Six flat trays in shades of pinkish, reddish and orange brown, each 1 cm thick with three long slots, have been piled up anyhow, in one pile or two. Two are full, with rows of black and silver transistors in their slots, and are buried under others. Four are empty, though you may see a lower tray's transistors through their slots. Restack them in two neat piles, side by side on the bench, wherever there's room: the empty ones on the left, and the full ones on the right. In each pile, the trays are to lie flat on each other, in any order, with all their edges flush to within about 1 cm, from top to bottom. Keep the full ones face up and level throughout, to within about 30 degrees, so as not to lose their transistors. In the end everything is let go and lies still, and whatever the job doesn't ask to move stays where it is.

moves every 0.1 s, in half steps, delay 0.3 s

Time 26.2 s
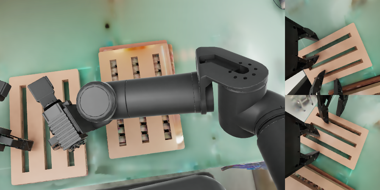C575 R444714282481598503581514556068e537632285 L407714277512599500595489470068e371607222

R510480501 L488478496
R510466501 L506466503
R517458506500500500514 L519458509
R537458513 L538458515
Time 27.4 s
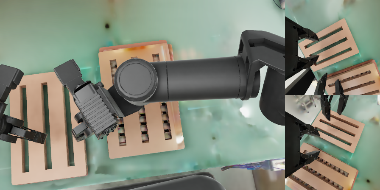C575 R465701286481598499581517556065e558627290 L424700281514599499595487471066e372608228

R572496520 L572496518
R547496512 L547498512
R545496512498500498500 L547500512
R559498514 L558500518
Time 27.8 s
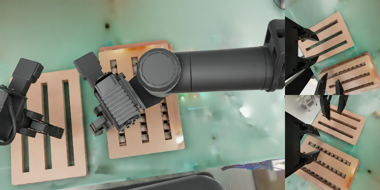C575 R476700290483598499582515556065e567622291 L435700284514599500595487470066e375612235

R572498522 L572500518
R546498514 L545500512
R545500514498500498500 L545500510
R556500516 L556502518
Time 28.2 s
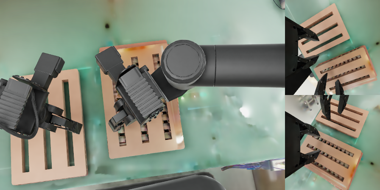C575 R488700292484599498582515556065e577620290 L446700287514599500595487470066e380615241

R567502523 L569502515
R546500514500502498500 L545502512
R537500511 L537504509
R535502509498498498500 L535504511
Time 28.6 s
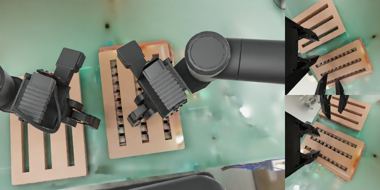C575 R499701295485599497582515556065e585617288 L457700290514599500595487470066e385619248

R535502511 L535504509
R527502510 L527502508
R523502507 L521502507
R514500504 L512500504
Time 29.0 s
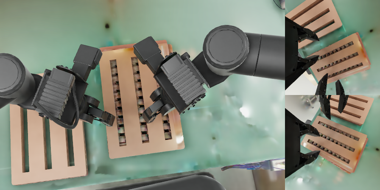C575 R506701297486599496582514556065e590615286 L464701292514599500594486470066e389621252

R510502503 L510502503
R510502503 L512504504
R512504504 L514506504
R512506504 L512506504
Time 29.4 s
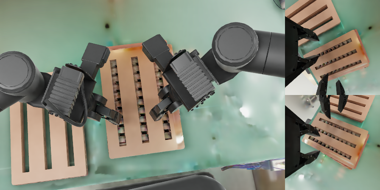C575 R509702298486599496582514555065e593614285 L467701292514599500594486470066e392622254

R514506504 L514506504e510494515
R510504501 L510506501e506490513
R504502501
hold
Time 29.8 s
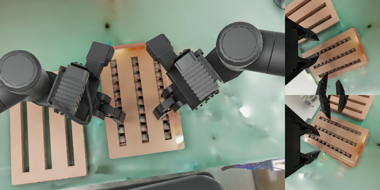C575 R512703299486599496582514556065e594614284 L470702293514599499594486470066e393623256

hold
hold
R500514502 L500514502
R501528504 L497528504
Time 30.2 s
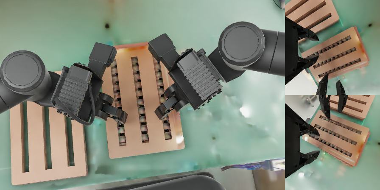C575 R512703299486599496582514556065e594614284 L470703293514599499594486470066e394622257

R500530500 L496530497
R501526496 L499526494
R499516496 L503518494
R497510495 L503510494
R491504495 L508504497
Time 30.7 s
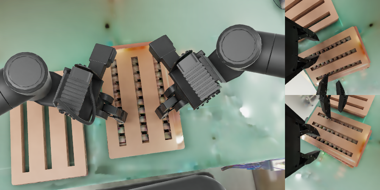C575 R512708300486599496582514555065e593616284 L469707294514599500595487470066e395623257

R486504496 L512504498
R475500489 L525500495498502498500
R466496483498498502500 L534496490
R470494482 L532494490
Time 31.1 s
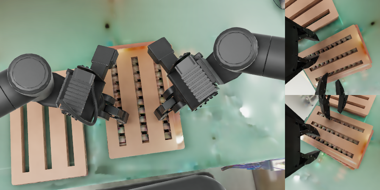C575 R511709300486599496582514556065e592617284 L471708294514599500594486470066e396624257

R470492482 L536492489499504494500
R472476484497496506500 L534476488497504492500
R472462484497496506500 L532460490497504492500
R458458484499498508500 L516458488499504492500
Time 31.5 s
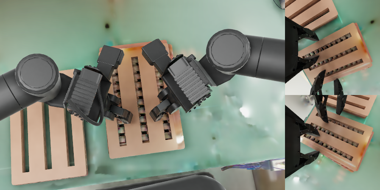C575 R509709299488599497582512555067e590617285 L472709294512599500595489470068e397624258

R442464484499498508500 L500464488501502492500
R420470477499496510500 L478470481499502492500
R407474473501496510500 L465474477499502492500
R427478476501498508500 L482480481499502490500
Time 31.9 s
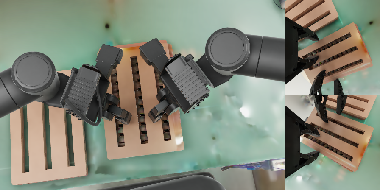C575 R507705297489599496582512555067e588617286 L470705293511599500595489470068e395623257

R425482474499498508500e461522507 L482482481499504490500
R413484470499498508500e448526509 L471484478497504490500
R400484466499498510500 L459484474497502492500
R431484474499496510500 L488484482499502492500
